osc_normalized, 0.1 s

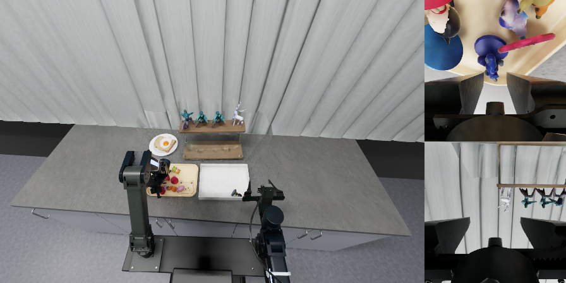R 244 -236 276, 100 3 -6, -3 100 -1, 84. L 312 332 26, -8 51 -86, -92 -36 -13, 30. Camera -107 -34 987, 63 2 -77, 2 -100 0

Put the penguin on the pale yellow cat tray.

[0.000, 0.000, 0.000, 0.000, 0.000, 0.000, -1.00, 0.001, -0.007, 0.014, 0.000, -0.006, 0.000, 0.25]
